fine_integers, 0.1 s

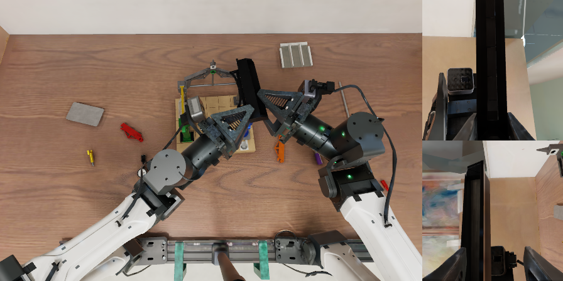R 310 -74 324, 58 81 1, -2 3 -100, 43. L 275 -42 337, 63 -75 19, -5 20 98, 21. Camera 62 32 784, 33 -1 -94, 0 -100 0
31049,-7447,32378,-14939,5121,-4609,4290,27467,-4165,33714,12927,5404,5100,2121

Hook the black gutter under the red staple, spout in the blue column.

31157,-7515,33073,-14872,4981,-4812,4184,27467,-4165,33715,12927,5403,5100,0
